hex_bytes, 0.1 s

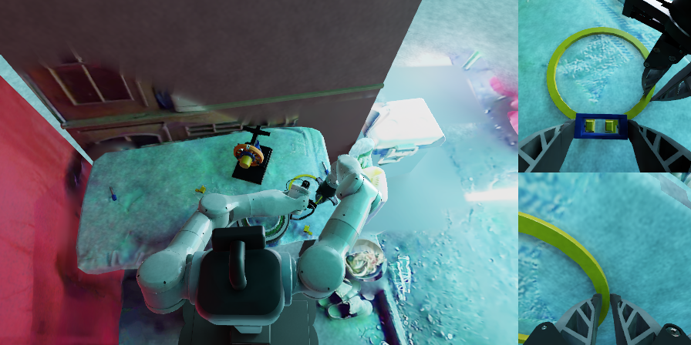R 270 1305 600, -30 94 -16, 47 0 -88, 11. L 191 1258 588, 22 88 41, 89 -1 -47, 47. Camera 1320, 0 86 50, 100 0 0

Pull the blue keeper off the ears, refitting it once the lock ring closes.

800800800800800800FFF8027FA7FD800800800975
